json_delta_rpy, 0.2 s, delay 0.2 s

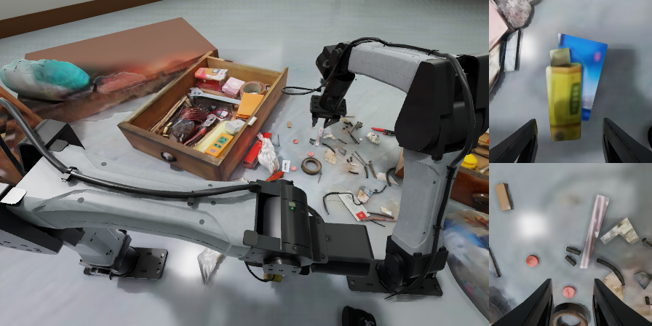R 437 -212 88, 13 4 -99, -12 -99 -6, 35. L 19 -52 115, 20 -8 -98, -11 -99 6, 56. Camera -86 -7 557, 60 7 -80, 6 -100 -4

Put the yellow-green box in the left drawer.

{"right": {"position": {"x": -0.4, "y": 12.3, "z": -3.6}, "rotation": {"roll": 0.2, "pitch": 0.9, "yaw": -0.5}}, "left": {"position": {"x": 0.0, "y": 0.4, "z": 0.2}, "grip": 0.56}}
